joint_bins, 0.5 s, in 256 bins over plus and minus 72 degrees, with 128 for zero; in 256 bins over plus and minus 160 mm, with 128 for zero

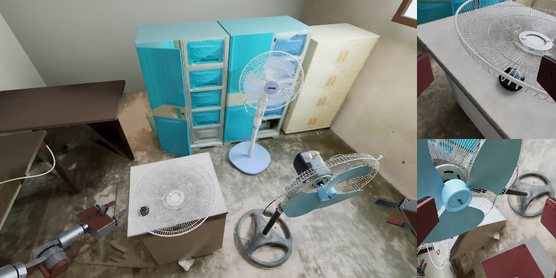R joints 71 -37 -70 -85 92 52 14, 385 -641 313, 66 30 -69, -44 -59 -68, 84. L joints -84 -55 132 -69 -14 -21 -17, 511 435 112, 75 -48 -44, -51 -86 7, 84. Torso joints 196. Base. Camera 62 3 1010, 71 0 -70, -1 -100 0

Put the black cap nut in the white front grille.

128 128 128 128 128 128 128 255 113 125 148 168 136 87 118 255 128 128 128 128
